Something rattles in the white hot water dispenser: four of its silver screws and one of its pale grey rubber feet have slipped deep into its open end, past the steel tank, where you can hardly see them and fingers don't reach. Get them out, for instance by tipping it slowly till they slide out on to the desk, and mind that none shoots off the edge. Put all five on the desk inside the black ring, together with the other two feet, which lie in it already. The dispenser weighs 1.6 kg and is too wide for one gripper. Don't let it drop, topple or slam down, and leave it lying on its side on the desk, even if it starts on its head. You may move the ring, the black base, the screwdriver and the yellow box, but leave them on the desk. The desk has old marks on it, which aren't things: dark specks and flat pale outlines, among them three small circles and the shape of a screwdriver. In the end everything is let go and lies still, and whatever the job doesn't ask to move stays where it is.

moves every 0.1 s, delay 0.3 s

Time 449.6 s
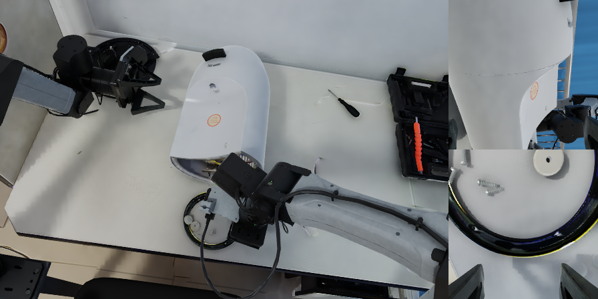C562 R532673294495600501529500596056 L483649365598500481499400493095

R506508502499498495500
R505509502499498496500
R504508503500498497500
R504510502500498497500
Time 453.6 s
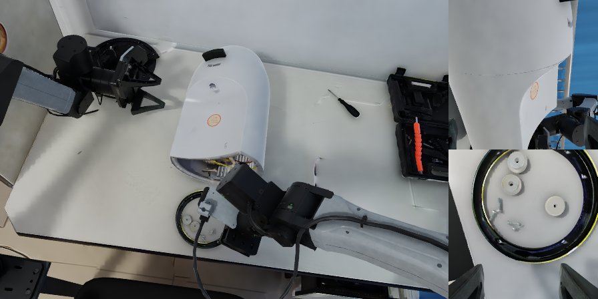C562 R522665292469594513536499593056 L483649365598500481499400493095

R493489499501500506500
R494490499501500505500
R496492499501500504500
R498495499
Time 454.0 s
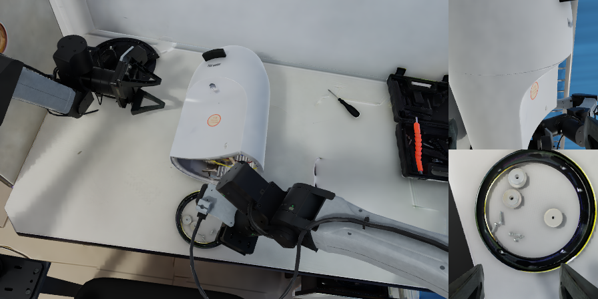C562 R520664293465592515537500593056 L483649365598500481499400493095

hold
hold
hold
hold
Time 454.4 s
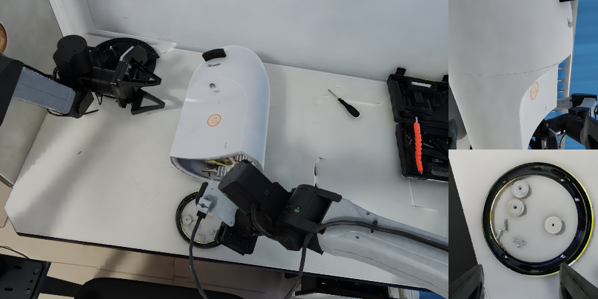C562 R519662292461591516537500593056 L483649365598500481499400493095

hold
hold
hold
hold
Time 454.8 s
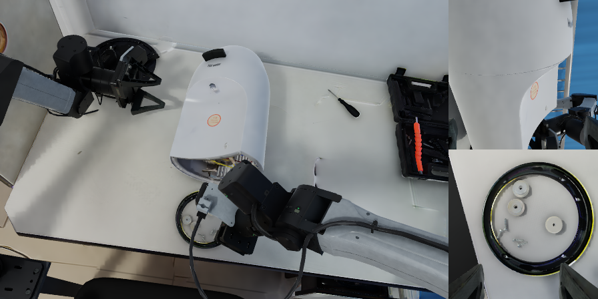C562 R519662292461591515537500593056 L483649365598500481499400493095

hold
hold
hold
hold
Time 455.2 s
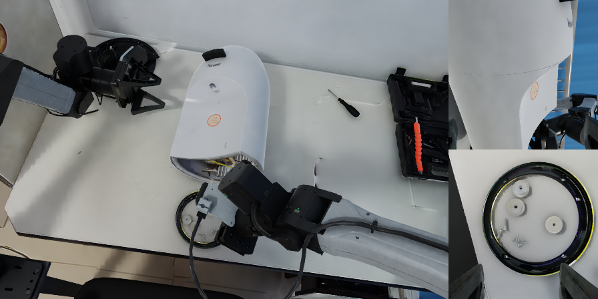C562 R519662292461591515537500593056 L483649365598500481499400493095

hold
hold
